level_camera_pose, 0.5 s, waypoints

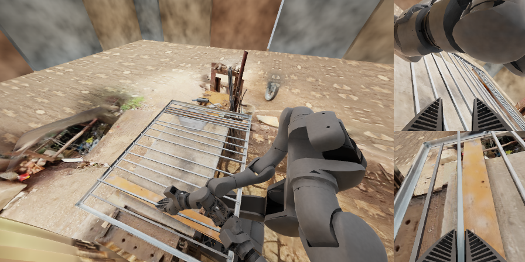R -216 835 270, -76 64 13, 33 21 92, 11. L 71 739 255, -51 17 84, 59 -64 49, 43. Camera 901, 0 69 72, 100 0 0
R446709318424564513533521592011 L518685314449517584559436549043

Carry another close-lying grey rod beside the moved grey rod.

R447713318427568512534521592000 L518685314448517584559436550044
